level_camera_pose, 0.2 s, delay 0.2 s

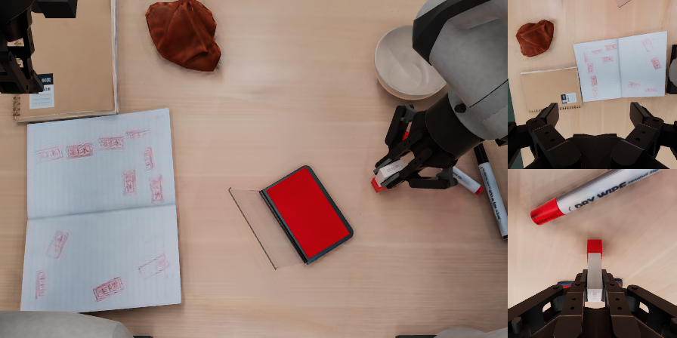R 191 889 294, -52 82 -24, 42 0 -91, 14. L -225 617 342, 0 100 1, -1 1 -100, 85. Camera 940, 0 95 32, 100 0 0
R548722324448582476542500409014 L444654336500600501499501400085

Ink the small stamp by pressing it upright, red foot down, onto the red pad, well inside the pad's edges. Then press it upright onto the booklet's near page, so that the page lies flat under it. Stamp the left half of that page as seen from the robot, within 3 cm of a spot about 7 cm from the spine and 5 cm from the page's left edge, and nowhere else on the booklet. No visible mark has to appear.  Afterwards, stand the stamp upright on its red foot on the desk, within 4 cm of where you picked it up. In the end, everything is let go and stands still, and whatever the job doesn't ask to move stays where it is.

R549721323448582476542500409051
